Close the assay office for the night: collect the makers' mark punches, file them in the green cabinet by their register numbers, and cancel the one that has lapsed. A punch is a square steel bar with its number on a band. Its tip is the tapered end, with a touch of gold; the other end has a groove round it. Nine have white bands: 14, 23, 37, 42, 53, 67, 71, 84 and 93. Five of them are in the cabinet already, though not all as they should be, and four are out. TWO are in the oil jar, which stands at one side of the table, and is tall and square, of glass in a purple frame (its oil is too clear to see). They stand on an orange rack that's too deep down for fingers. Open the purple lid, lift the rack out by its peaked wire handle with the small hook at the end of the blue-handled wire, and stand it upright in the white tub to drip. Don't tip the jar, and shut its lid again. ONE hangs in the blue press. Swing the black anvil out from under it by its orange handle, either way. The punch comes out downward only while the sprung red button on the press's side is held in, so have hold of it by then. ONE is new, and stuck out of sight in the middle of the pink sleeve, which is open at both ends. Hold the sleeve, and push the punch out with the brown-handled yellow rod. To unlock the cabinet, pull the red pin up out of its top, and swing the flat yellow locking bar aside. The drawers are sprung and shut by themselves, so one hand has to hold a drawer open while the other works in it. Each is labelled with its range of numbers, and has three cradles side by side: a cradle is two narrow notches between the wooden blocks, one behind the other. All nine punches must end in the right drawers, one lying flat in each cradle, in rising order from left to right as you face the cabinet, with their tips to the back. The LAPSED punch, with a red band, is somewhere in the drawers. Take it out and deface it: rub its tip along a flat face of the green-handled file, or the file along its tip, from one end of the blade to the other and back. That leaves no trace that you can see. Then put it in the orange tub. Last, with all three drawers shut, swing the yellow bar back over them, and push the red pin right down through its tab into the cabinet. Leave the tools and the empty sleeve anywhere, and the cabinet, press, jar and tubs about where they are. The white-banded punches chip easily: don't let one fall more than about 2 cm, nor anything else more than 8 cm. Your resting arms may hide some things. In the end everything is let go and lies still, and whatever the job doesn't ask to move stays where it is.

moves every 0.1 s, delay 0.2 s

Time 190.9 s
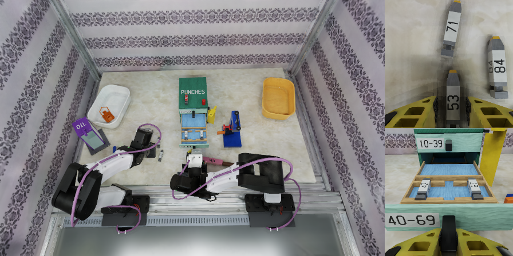C561 R493715343498518598600500502012 L438736356501585552600499499026

L500506498
L500505498
L500502499
hold
hold
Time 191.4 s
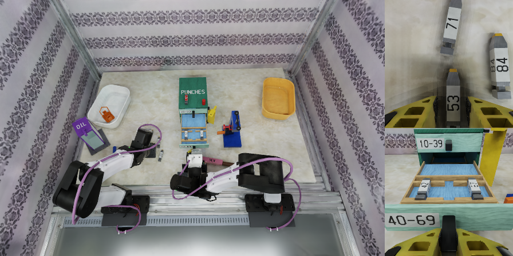C561 R493715343498518598600500502012 L438737355501586551600500498026

hold
L500500500500500501474
L500500500500500500474
L500500500500500500490
L501500500500500500490
L500500500500500500490
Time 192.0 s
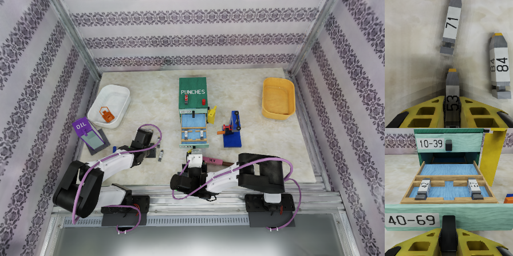C561 R493715343498518598600500502012 L438737355501586551600500498012

L499489498499499501490
L498478497498499502490
L498469493496497503490
L499460493496496503490
L511457498496493502490
L520458501495491501490
L535455506495489499490
L542455508494487497490
